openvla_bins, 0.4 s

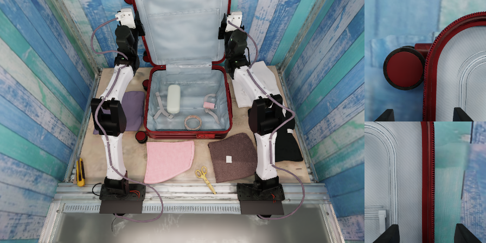R 204 -454 863, 0 -97 24, 100 -2 -9, 38. L -212 -460 859, -2 -96 26, 100 -4 -9, 40. Camera 947, -2 -50 -87

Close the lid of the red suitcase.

129 119 135 128 128 128 105 127 119 136 126 128 128 114
